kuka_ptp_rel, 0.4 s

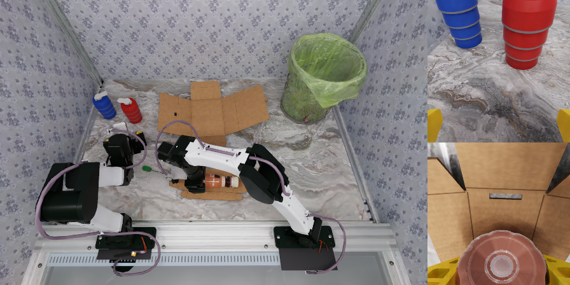R joints 63 131 109 -76 4 -25, 194 55 36, -1 -16 -99, 100 -4 0, 52. L joints 1 89 20 42 -15 -6, 369 357 69, 86 29 -42, 30 -95 -4, 93. Camera -112 -1 853, 50 0 -87, 0 -100 -1

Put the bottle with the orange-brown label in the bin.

R: PTP_REL {A1 -7.13, A2 -15.25, A3 -8.55, A4 4.55, A5 3.80, A6 -6.04}
R: GRIP(28.2)
